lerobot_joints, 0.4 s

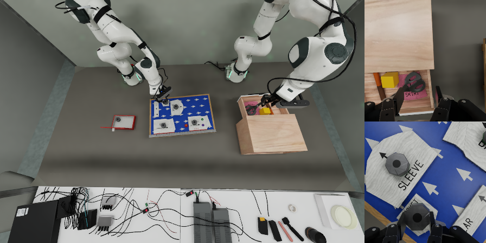R joints 15 -3 33 -145 1 154 6, 342 -144 170, 15 15 -98, 68 -73 0, 39. L joints -20 -12 16 -115 3 104 -5, 502 504 396, 0 0 -100, 0 -100 0, 53. Camera 833 38 1054, -33 -4 -94, 0 100 -4
{"right_j1.pos": 14.9, "right_j2.pos": -3.4, "right_j3.pos": 33.1, "right_j4.pos": -144.7, "right_j5.pos": 0.9, "right_j6.pos": 153.8, "right_j7.pos": 5.8, "right_grip.pos": 43, "left_j1.pos": -19.5, "left_j2.pos": -11.6, "left_j3.pos": 16.0, "left_j4.pos": -114.9, "left_j5.pos": 3.1, "left_j6.pos": 103.6, "left_j7.pos": -4.6, "left_grip.pos": 59}

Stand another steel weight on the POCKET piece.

{"right_j1.pos": 15.0, "right_j2.pos": -3.8, "right_j3.pos": 33.1, "right_j4.pos": -145.1, "right_j5.pos": 1.0, "right_j6.pos": 153.7, "right_j7.pos": 5.6, "right_grip.pos": 0, "left_j1.pos": -19.5, "left_j2.pos": -11.6, "left_j3.pos": 16.0, "left_j4.pos": -114.9, "left_j5.pos": 3.1, "left_j6.pos": 103.6, "left_j7.pos": -4.6, "left_grip.pos": 59}
